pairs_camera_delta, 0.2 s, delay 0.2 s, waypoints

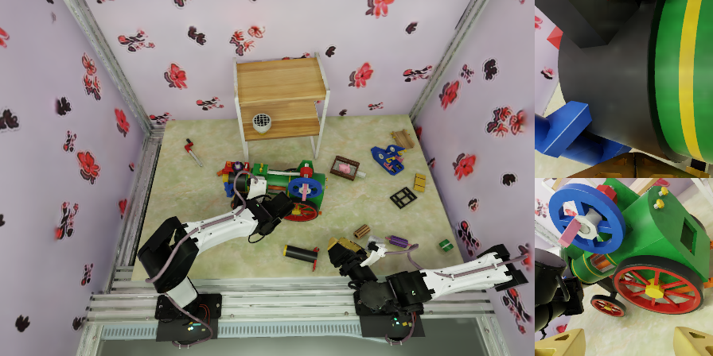R 197 177 793, -43 -70 58, 69 17 71, 46. L -89 55 927, -46 -42 78, 84 8 54, 0. Camera 961, -2 -53 -85

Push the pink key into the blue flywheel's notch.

R: position x=+0 y=+0 z=+1 rotation rx=+0.1 ry=-0.3 rz=+0.2 grip=+1 | L: position x=+3 y=-5 z=-4 rotation rx=+1.4 ry=+0.5 rz=-1.7
